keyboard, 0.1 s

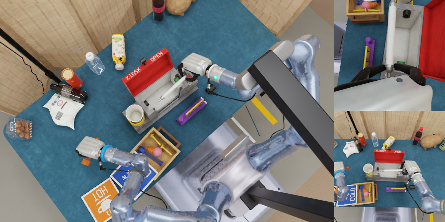R 81 1060 378, -29 91 -31, -72 0 69, 15, tips -2 82 128, 0 121 134, -11 89 83, -29 88 79, -49 93 78. L -330 1207 91, -13 99 0, -89 -12 45, 21, tips 8 72 133, 10 117 139, 16 85 84, 33 86 78, 51 92 73. Camera 1292, 1 98 22, 100 -1 0

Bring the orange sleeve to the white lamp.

R> x15 L> d6 r7 w8 e1 x21
